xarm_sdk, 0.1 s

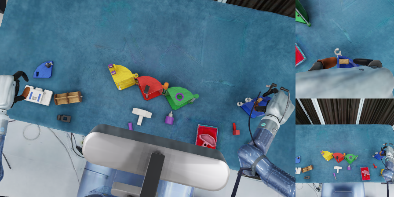R 479 -363 151, 30 40 -87, 83 -55 3, 33, tips 2 100 113, -8 128 135, -13 79 74, -29 85 66, -47 88 59. L 332 440 224, 46 -38 -80, 89 23 40, 18, tips -3 103 109, 14 123 133, 23 76 92, 36 81 76, 55 87 71. Camera 216 -5 1103, 18 4 -98, 23 -97 0
right.set_servo_cartesian([478.7, -362.6, 151.4, 177.9, -29.8, 57.4])
right.set_gripper_position(278)
right.move_thumb(2.4, 99.9, 113.1)
right.move_index(-8.5, 128.5, 135.3)
right.move_middle(-12.9, 78.7, 73.8)
right.move_ring(-28.9, 84.6, 65.7)
right.move_little(-46.6, 87.7, 58.9)
left.set_servo_cartesian([331.9, 440.1, 224.1, 153.7, 26.5, 92.2])
left.set_gripper_position(145)
left.move_thumb(-2.8, 103.4, 109.3)
left.move_index(14.5, 123.2, 133.0)
left.move_middle(22.8, 76.0, 91.5)
left.move_ring(36.4, 81.4, 75.5)
left.move_little(54.8, 87.2, 71.4)

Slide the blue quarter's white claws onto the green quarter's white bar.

right.set_servo_cartesian([477.7, -362.4, 149.4, 178.0, -29.7, 57.3])
right.set_gripper_position(343)
right.move_index(-8.4, 128.1, 135.2)
right.move_little(-46.6, 87.7, 58.8)
left.set_servo_cartesian([332.1, 440.1, 224.4, 153.7, 26.5, 92.1])
left.set_gripper_position(194)
left.move_thumb(-2.8, 103.5, 109.1)
left.move_index(14.4, 122.8, 132.9)
